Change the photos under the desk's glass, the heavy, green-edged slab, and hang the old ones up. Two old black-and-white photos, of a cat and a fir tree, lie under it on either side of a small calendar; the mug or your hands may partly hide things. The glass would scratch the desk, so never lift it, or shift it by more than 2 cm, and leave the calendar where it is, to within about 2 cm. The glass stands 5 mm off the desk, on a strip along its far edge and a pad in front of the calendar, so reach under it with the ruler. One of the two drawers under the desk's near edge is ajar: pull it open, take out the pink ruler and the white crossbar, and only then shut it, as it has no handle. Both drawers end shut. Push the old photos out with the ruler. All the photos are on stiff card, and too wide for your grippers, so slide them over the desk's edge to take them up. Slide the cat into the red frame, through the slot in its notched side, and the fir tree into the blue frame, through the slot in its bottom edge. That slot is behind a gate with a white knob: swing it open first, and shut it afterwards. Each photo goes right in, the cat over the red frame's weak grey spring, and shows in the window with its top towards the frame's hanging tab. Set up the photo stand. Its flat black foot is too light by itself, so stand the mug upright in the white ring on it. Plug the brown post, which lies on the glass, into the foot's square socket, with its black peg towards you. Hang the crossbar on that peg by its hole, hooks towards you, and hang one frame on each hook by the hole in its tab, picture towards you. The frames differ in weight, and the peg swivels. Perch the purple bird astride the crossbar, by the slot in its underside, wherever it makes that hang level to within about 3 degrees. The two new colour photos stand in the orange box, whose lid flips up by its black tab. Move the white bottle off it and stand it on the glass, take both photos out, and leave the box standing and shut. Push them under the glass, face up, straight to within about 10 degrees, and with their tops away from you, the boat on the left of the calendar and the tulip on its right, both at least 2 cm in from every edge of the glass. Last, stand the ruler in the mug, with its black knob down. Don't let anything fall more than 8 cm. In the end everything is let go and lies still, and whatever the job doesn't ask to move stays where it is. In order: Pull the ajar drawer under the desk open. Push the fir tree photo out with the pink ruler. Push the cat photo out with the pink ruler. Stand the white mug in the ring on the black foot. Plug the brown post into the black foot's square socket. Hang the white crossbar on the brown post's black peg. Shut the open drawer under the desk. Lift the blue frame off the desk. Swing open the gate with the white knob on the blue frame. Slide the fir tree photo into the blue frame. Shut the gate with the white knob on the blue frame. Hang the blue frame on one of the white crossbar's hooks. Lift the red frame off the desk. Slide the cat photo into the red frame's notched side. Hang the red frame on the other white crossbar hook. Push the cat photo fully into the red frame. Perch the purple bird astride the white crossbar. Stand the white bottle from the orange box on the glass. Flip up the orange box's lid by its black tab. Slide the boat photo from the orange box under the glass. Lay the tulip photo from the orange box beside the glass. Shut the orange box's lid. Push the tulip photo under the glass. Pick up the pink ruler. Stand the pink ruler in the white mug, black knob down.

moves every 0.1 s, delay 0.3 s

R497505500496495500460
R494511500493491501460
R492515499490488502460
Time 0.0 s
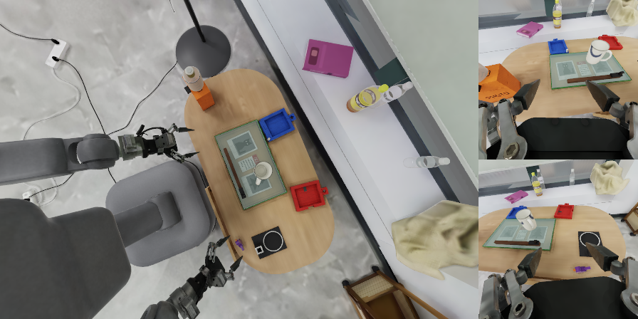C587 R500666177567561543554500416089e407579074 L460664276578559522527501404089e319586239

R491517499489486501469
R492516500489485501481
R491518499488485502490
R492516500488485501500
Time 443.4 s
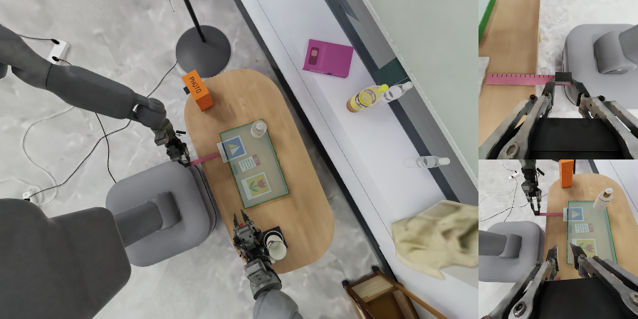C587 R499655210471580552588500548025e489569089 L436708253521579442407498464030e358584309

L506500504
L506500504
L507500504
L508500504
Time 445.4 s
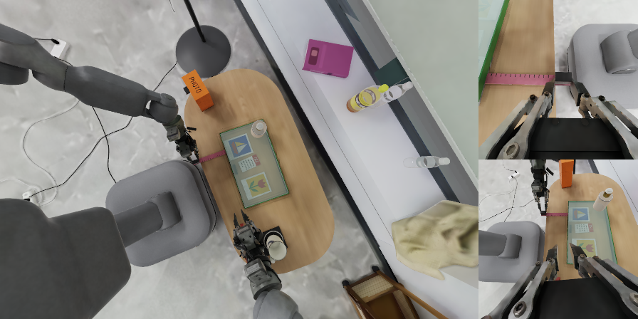C587 R499655210471580552588500548025e489569089 L447708257520579442406497465030e364589308

L507499504
L508499504
L508499504
L508499504
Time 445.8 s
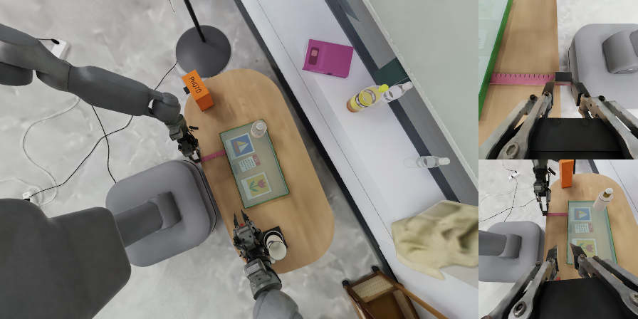C587 R499655210471580552588500548025e489569089 L449708258520579442407497465030e365590308

L509499503
L508499503
L505499502
L503499502
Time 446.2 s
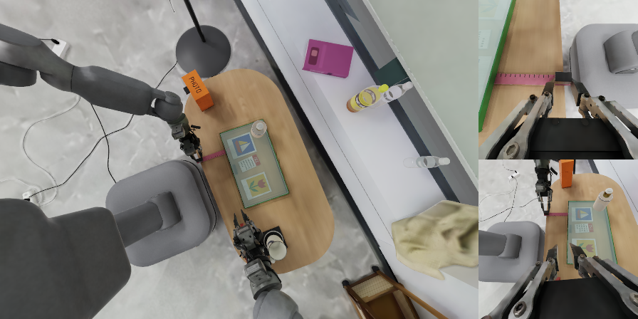C587 R499655210471580552588500548025e489569089 L451708259520579442406497465030e367591308

L503499501
L502499501
L502499501
L502499501
L502499501
L502499501
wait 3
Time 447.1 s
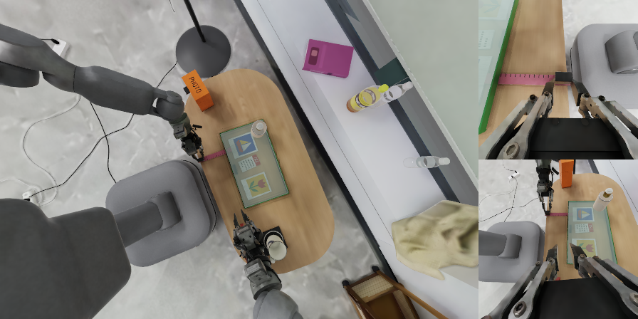C587 R499655210471580552588500548025e489569089 L452708260520579442407498464030e367591308

hold
R503496501500501501500 L487500495
R507492502499502503500 L473500490
R512488504498503504500 L463499487
R514485506498504504500 L465498485
R515483507499504504500 L473485486500501500490
R515482506499503504500 L478473487501501499490
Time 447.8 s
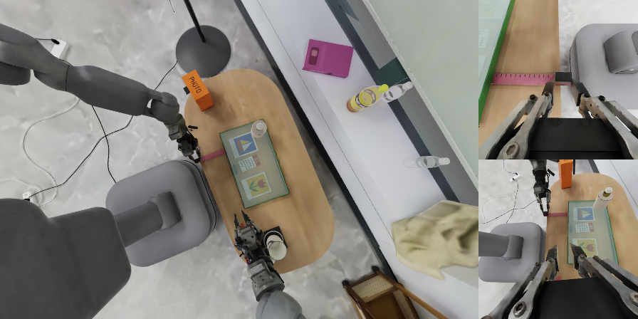C587 R500654210469580552588504547025e490569090 L447708258521579442407498463030e363588308

R511489504499502503500 L489478491
R511489505499503503500 L508482489502504493490
R511487505498503505500 L523482489505505488490
R511488505499502503500 L519484491503504491490
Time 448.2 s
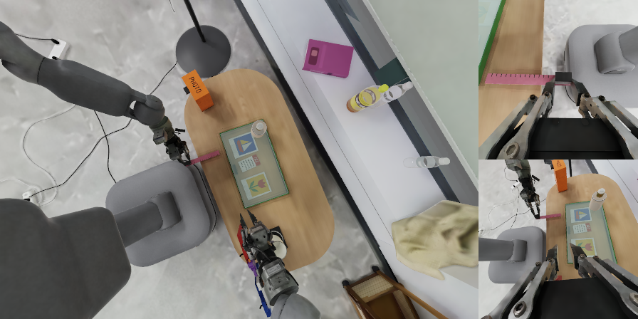C587 R505648212467579551590510542025e492569093 L437702254521580443407499464030e357581311

R512488505499503502500 L519484490503504491490
R511486505498503504500 L526483492506505487490
R511487505499502503500 L522484490504504489490
R512487506499503503500 L521484490503504490490
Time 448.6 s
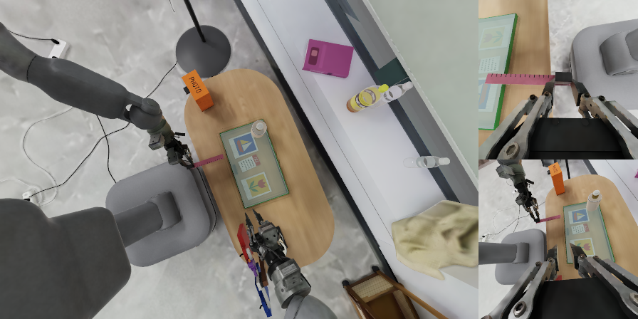C587 R509643213465579551591516538025e495569095 L444696251529579446406513469030e356579312

R511486505499503505500e511490508 L527482491505505488490
R510488505499502503500e510488506 L523484490504504490490
R512490502498502502500 L523484489503504490490e499507495
R511487504498503505500 L526483489505505487490
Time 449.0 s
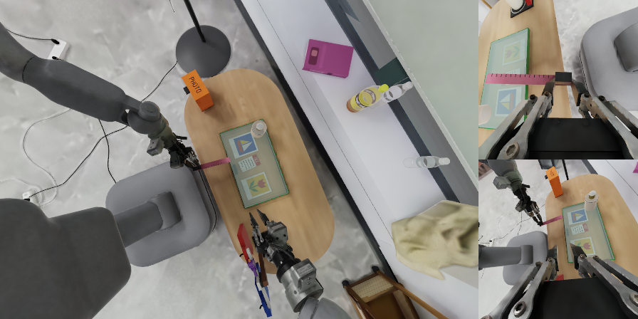C587 R512638215462578550591523534025e497568098 L454691249538578451408530477030e356579312

R510489505499503504500 L522484489503504489490
R511488505499503503500 L520485489503504490490
R511486505498503504500e511484508 L527482490505505488490
R511488505499502503500e511481507 L522484489504504490490
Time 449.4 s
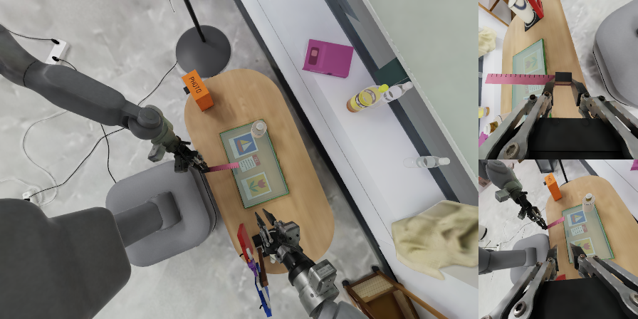C587 R516634216460577550591528530025e501565101 L465684246548575454413547485030e356582310

R513490502498502502500 L522484489504504490490
R512488503498503504500 L525483489505505488490
R510489504499503503500 L523484489503504490490
R510489505499503503500e510483508 L522485490503504490490
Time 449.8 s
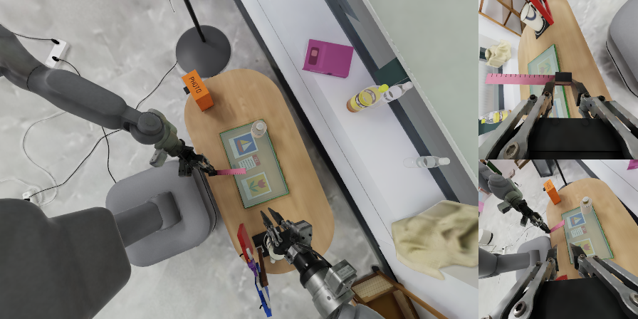C587 R520629218457575550590534527025e504560104 L474678244556570456420560494030e358584309

R510487505498503505500e512478511 L526483489505505487490
R512490502497502502500 L521486490504504490490
R506497504498501501500 L518488491503504492490
R500502507499501502500 L520487493504504491490
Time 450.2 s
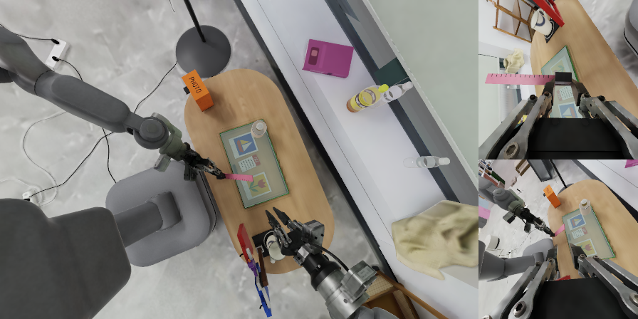C587 R523624220455573551589540522025e507557107 L484672241564563457431572503030e360587308

R497504507e505489506 L519488493504503491490
R498504505e505485504 L513492494503503493490
R500505500 L510495495502502495490
R500503502 L509495496502502496490
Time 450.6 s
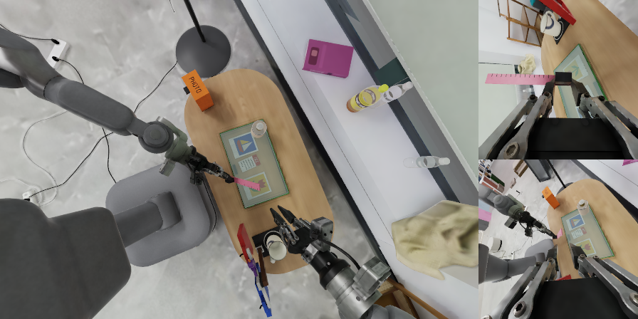C587 R525622222454573550588543519025e510553110 L493666238570557457442581511030e363591307

R499503502 L507495496501502497490
R498503503e503488503 L506496497501501497490
R498503502e504485503 L506497497501501497490
R500503499 L506497496501502497490
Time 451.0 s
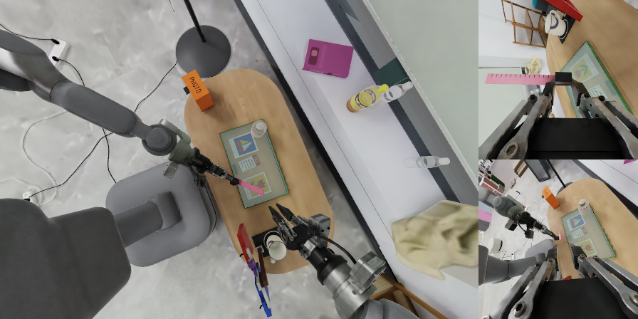C587 R525624223454573550588543519025e511550111 L497663236573553457448584516030e365592306

R499502501 L506497497501502497490
R498502502 L504498497
R498501502e502491503 L501499497
Re502491502
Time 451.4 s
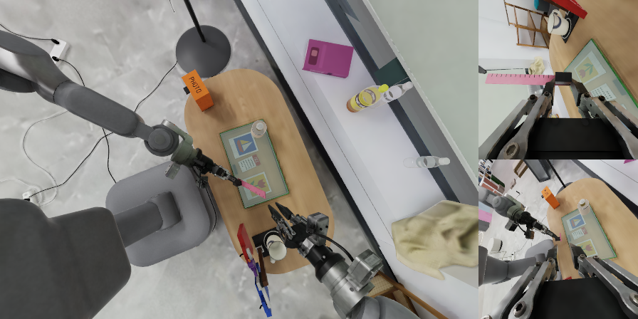C587 R524625223454573550588543519025e512546112 L500662236575551457452586518030e366593305

hold
hold
hold
hold
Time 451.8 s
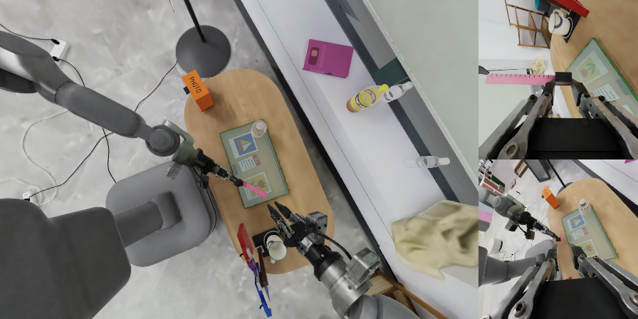C587 R524625224454573550588543519025e512545112 L501661236575550457453586518030e367594305

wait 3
R495505505501501499500
R491509510
R489508507
R492507506
R494507506501501500500e503492504
R493508506e503489505
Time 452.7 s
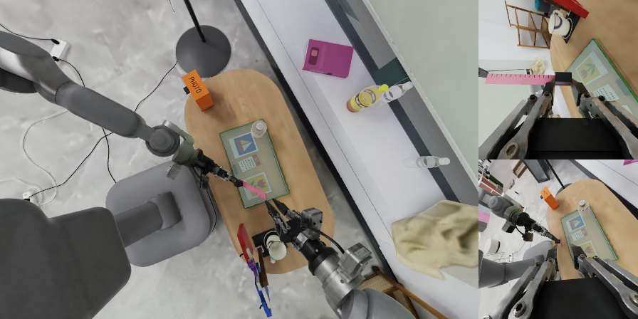C587 R522627226455574551589541519025e512545113 L501661235575550456453586518030e367594305

R496507500
R497505501
R497504503
R496506504e503493506
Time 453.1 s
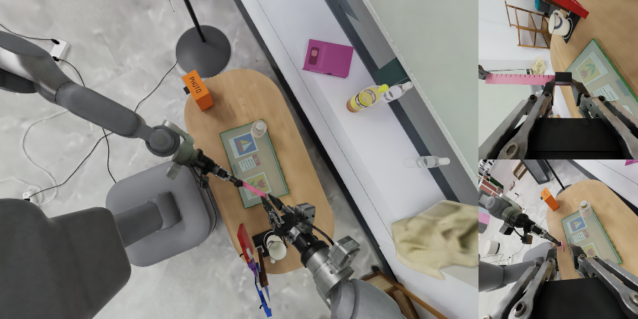C587 R519630228455573552589541518025e513544114 L501661235575550456453586518030e367594305

R495506504e504491507
R498506501
R499503500
hold
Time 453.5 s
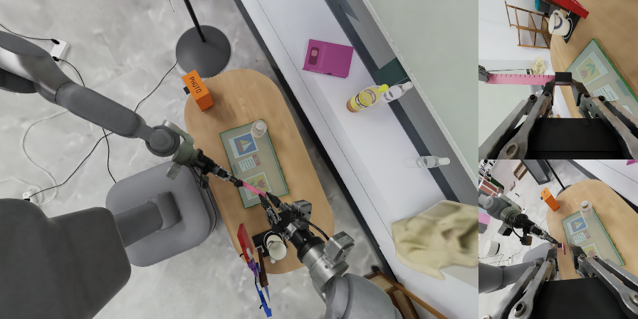C587 R518632230455573552589542518025e513543115 L501661235575550456453586518030e367594305

hold
hold
R500500500500500500474
R500500500500500500474
R500500500500500500483
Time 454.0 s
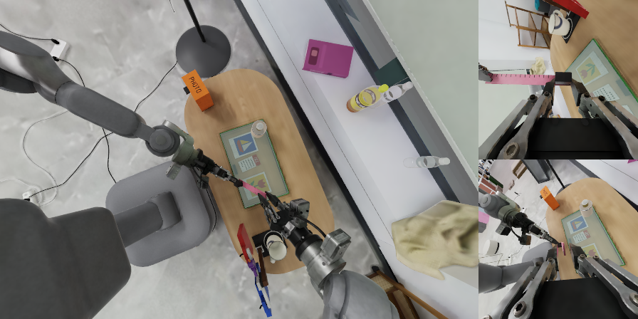C587 R518633230455573552589541518025e514542116 L501661235575550456453586518030e367594305

hold
hold
hold
hold
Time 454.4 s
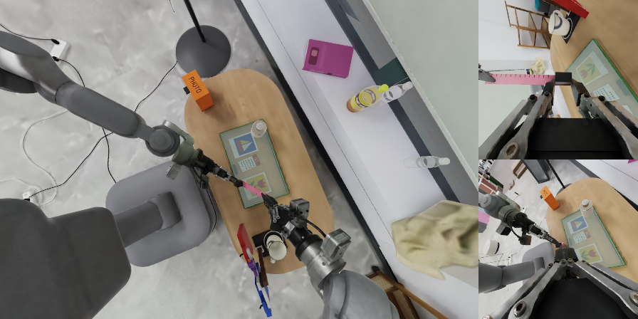C587 R518633230455573552589541519003e514542116 L501661235575550456453586518030e367594305

hold
hold
hold
L500500500500500499517
L500500500500500499517
L500500500500500500515
L499502501501500501506
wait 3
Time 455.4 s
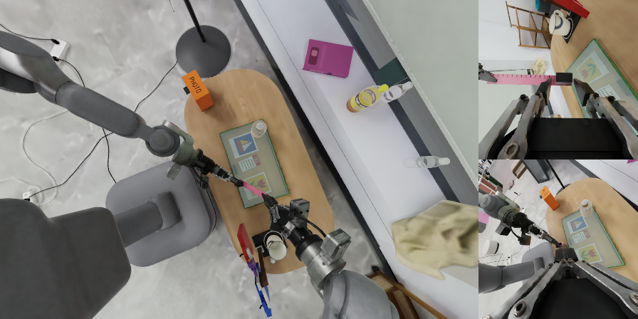C587 R518633230456573552589541518003e514542116 L501661235575550456453587518045e367594305

hold
L489493508
L478486514
L479488514
Re502490504 L482488515500498501500
Re503488505 L480487522500497503500
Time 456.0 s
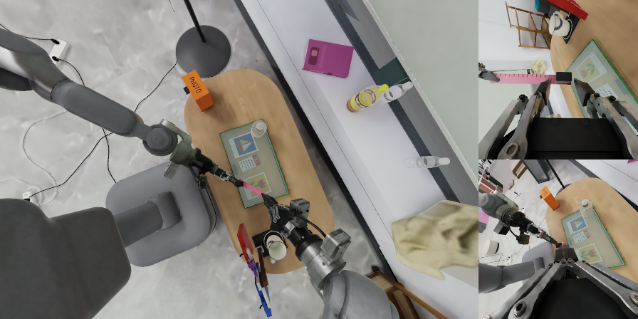C587 R518633230456573552589541518003e514542117 L498659237575550456453586519046e365591307

R502501499 L482489521501497503500
R505501490499499497498 L503502517501495505500
R508502482499497496498 L519514515501492509500
R509501480499497496498 L526515518502491508500
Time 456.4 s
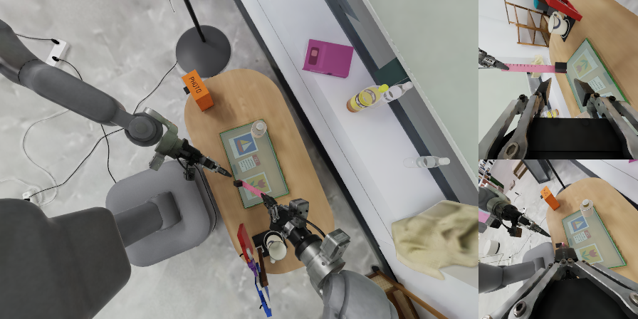C587 R517633230455573552589542519003e514539117 L490655244575552459450585518046e359582312

R512502476499497495498e497487491 L526515518502491507500
R513502471498496494498e495486488 L526519519502491509500
R513503470498497493498 L526517518502492508500
R512502472499497494498 L527517519502491508500
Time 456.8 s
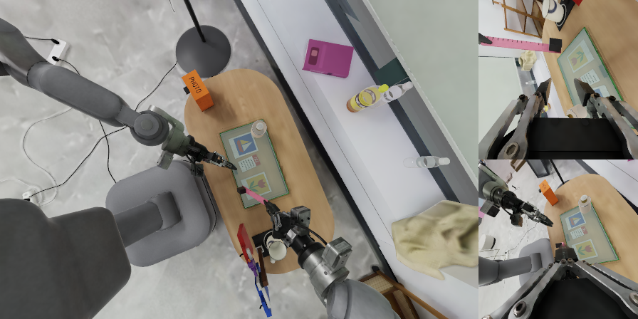C587 R520634224457576549590537522003e513537115 L496660250572562467439578513046e363586310

R512503469498496494498 L526520520502490509500
R512502471498496494498 L525518518501491509500
R512501472499496494498 L525519518501491509500
R512502471499496494498 L527519519502491509500e533519484
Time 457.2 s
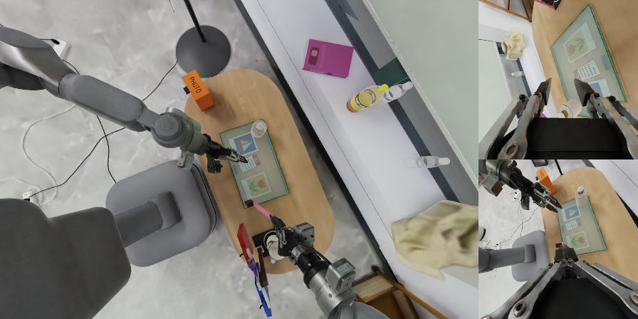C587 R525635212461581544592529527003e511533109 L506667257567571478428569507046e373595306

R512502471499497494498 L524519518502492509500e532516484
R512502471498496494498 L525518520502491509500
R512502470498496494498 L526520522502490509500
R512502473499497494498e489502483 L525519518502491508500
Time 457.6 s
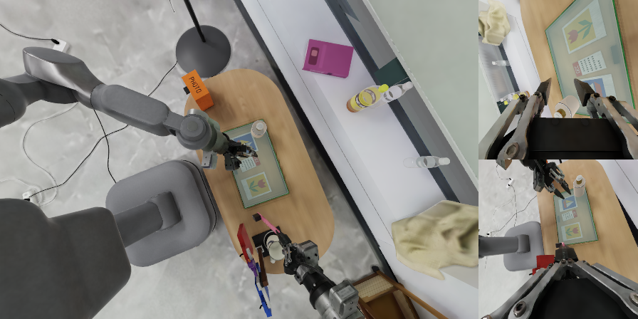C587 R530637200466585541592521532003e508531104 L515675263558580486419559499046e386602301

R511502471499497494498e488504482 L523521519502491510500
R511502471499496494498 L525521520502490510500
R511502473499496494498 L525519520502491509500
R512502473499496494498 L522521520502491510500
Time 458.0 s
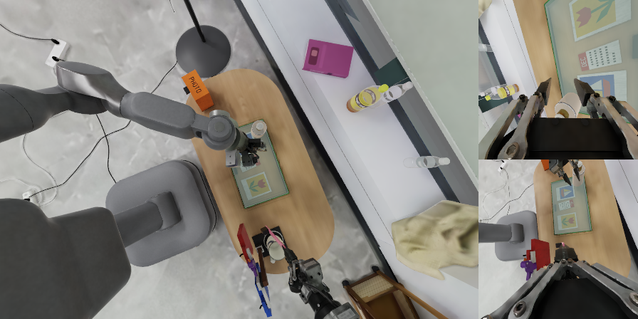C587 R536638187472589536592514537003e505530098 L525682269549587495413548489046e402605295

R511502473499497494498 L520520520502491509500
R509502476499498495498 L518517517502492508500
R507501483499498497498 L512514515502494507500
R506500488499498497498 L510512512501495505500
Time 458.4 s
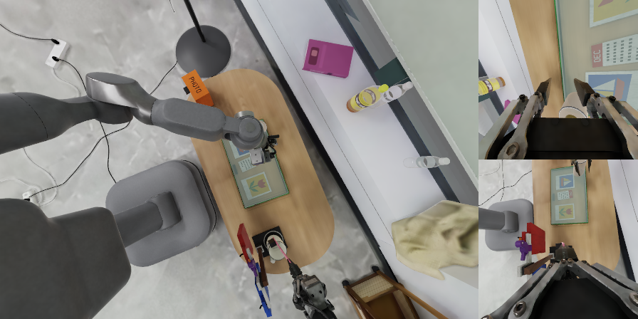C587 R540639176478592533590506543003e501530093 L535689276537593502409537479046e419605289

R506500489500499497498 L507510511501496504500
R505500490500499498498 L506509509501496504500
R504501492 L506507507501497503500
R504500494500499498498e496504496 L504506506500498503500e515490498
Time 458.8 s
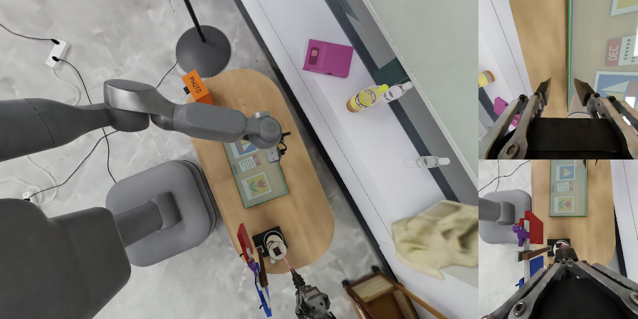C587 R543640169481593531589503546003e498530090 L541694280529595506409530472046e431602284

R504500493e495504495 L503506507500498503500e514490500
R502500495 L504505509502498502500
R502501495500499499498 L504505505501498502500
R503501495 L502505504
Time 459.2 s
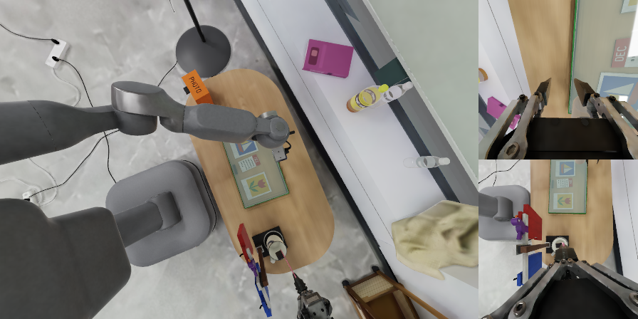C587 R545640166483594530588501547003e497531088 L543696282525597507409526469046e438599281

R502500498 L501503504
L499502502
hold
hold
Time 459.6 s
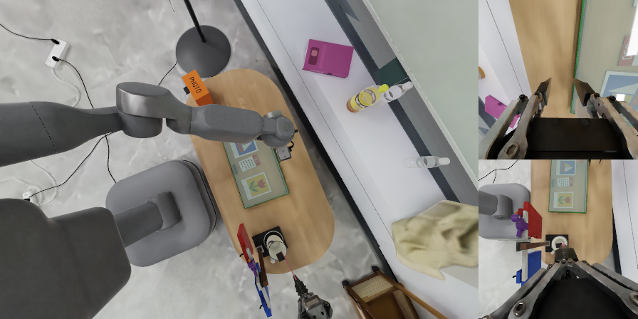C587 R545641164483594530588500548003e496531087 L545697283523597509409524467046e442597280

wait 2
L500501500500499500460
L500501500500499500460
L500500500500500500465
L499500501500500500484
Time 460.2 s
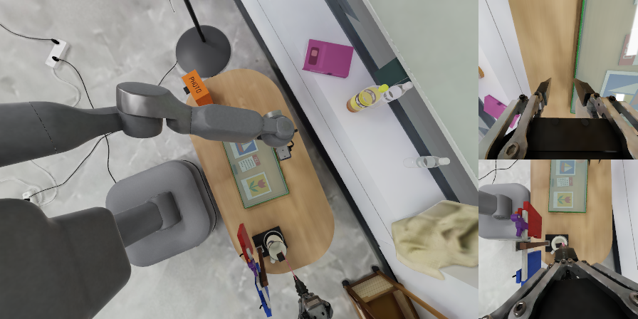C587 R545641164483594530588500548003e496531087 L545698284522597509409524467041e442597279

hold
hold
L499501502
L499501502
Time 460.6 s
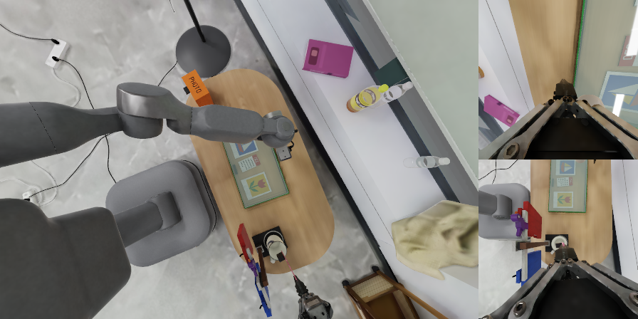C587 R545641164483594530588500548003e496531087 L545698283523597509409524467000e442597279

L498509501
L498517501
L496522500
L495523500
L494522500
L494521500
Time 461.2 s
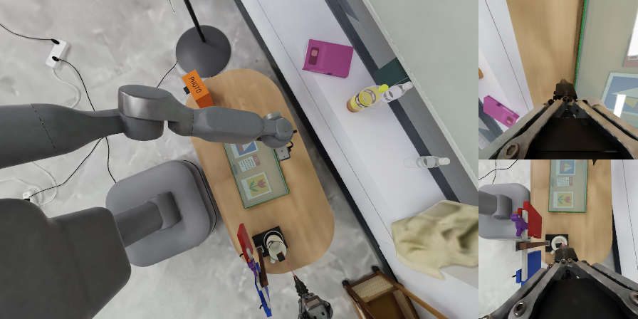C587 R545641164483594530588500548003e496531087 L545701283523597509409525467000e443597277

L493513499
L492506499
L493502499e495500509
L493501499e495499511
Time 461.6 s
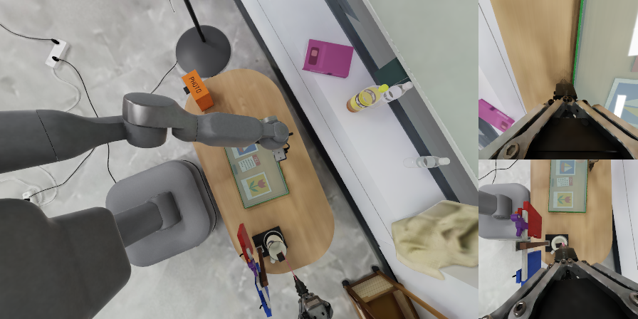C587 R545641164483594530588500548003e496531087 L544709283523597509409525467000e445598274

L494499502
L494499499
L493501497
L491502497
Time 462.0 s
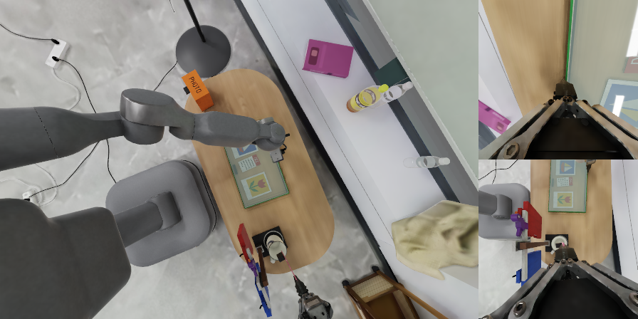C587 R545641164483594530588500548003e496531087 L541710282523597509409524467000e443598276

L489503497
L488505497
L487506497
L485507496
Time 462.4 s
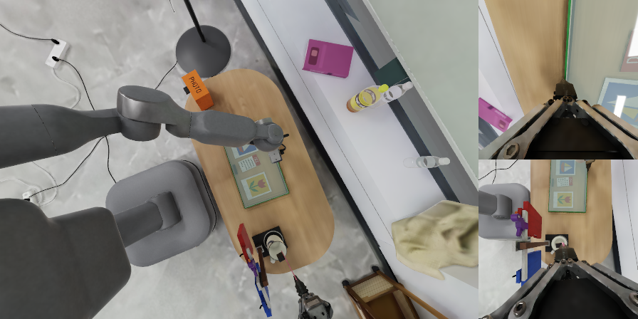C587 R545641164483594530588500548003e496531087 L541708282524597509409526467000e440599278

L486507496e496500506
L487508497499500503500e499499504
L488508498500500503500
L489509498
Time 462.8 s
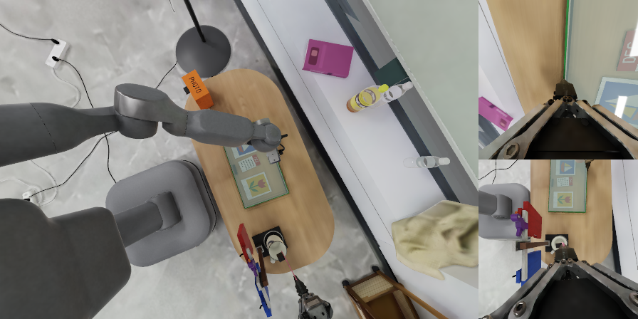C587 R545641164483594530588500548003e496531087 L540707281525596509410527467000e438600280

L489509498
L489509498
L489509498
L489509498
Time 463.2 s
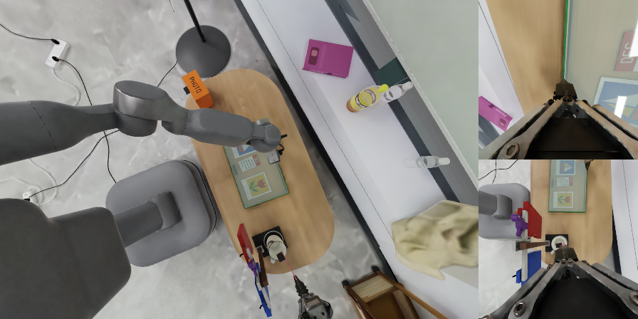C587 R545641164483594530588500548003e496531087 L539707281525596509410527467000e438599281

L492505499
L494502500
L497500501
L502498502
L507498504
L511499504
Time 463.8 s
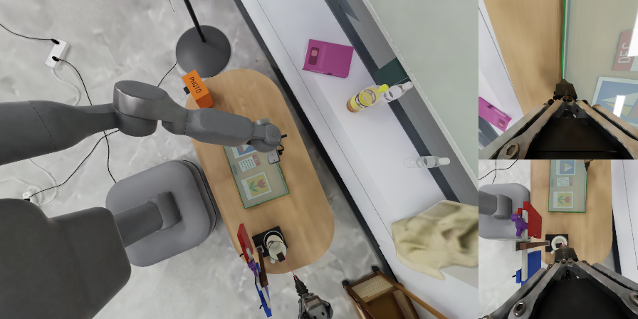C587 R545641164483594530588500548003e496531087 L539707281523597509409525467000e438599281

L511502504
L510504505
L505506505
L502507504e509494496
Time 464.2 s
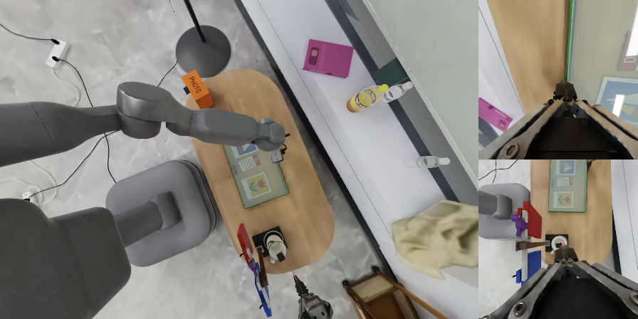C587 R545641164483594530588500548003e496531087 L541707282523597509409524467000e442597279

L499509502e507495497
L499508503
L496506501
L495503500
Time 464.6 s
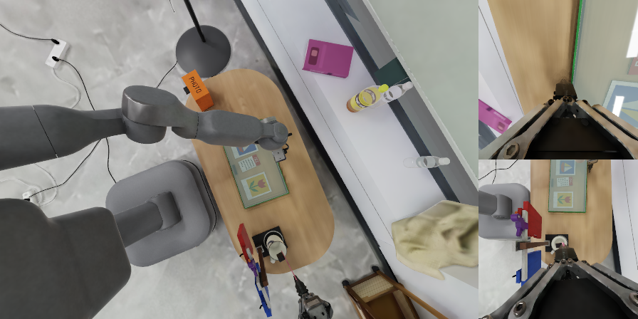C587 R545641164483594530588500548003e496531087 L544709282523597508409524466000e446595276

L493503499
L493504499
L493505499
L494504499
